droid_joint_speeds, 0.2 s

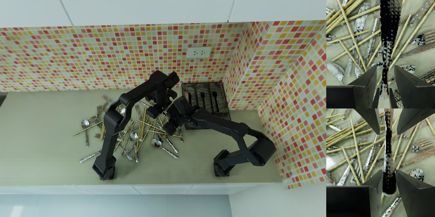R joints 40 77 41 -16 -6 -7, 249 -47 87, 40 47 -79, 75 -66 -1, 15. L joints -43 123 110 -80 2 -92, 292 -2 107, -6 -1 -100, 76 -65 -4, 24. Camera -192 -15 896, 54 1 -84, -2 -100 -3

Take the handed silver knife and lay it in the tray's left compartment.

[0.00, 0.00, 0.00, 0.00, 0.00, 0.00, 1.00, 0.07, -0.04, 0.16, -0.17, 0.00, 0.09, 0.71]
